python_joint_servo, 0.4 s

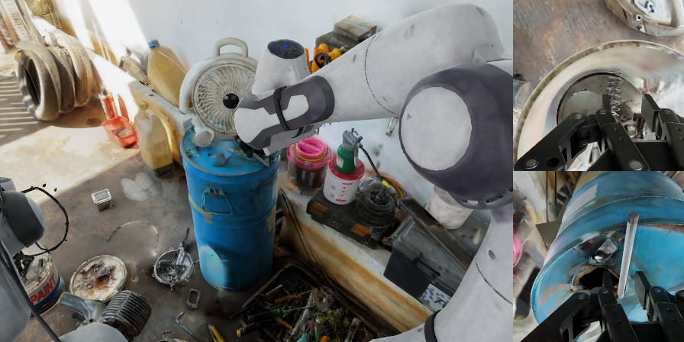R joints -16 14 36 -119 -12 149 -6, 620 -30 563, 30 13 -95, -52 85 -5, 28. L joints 38 78 -1 -61 22 126 22, 490 711 156, -33 11 -94, 2 99 11, 36. Camera -110 5 1150, 74 -4 -67, -3 -100 2
right.servo_j([-0.285, 0.252, 0.627, -2.075, -0.211, 2.604, -0.104])
right.gripper.move(0.028)
left.servo_j([0.666, 1.361, -0.010, -1.070, 0.389, 2.202, 0.387])
left.gripper.move(0.036)

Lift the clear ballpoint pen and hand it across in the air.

right.servo_j([-0.281, 0.264, 0.620, -2.094, -0.216, 2.655, -0.100])
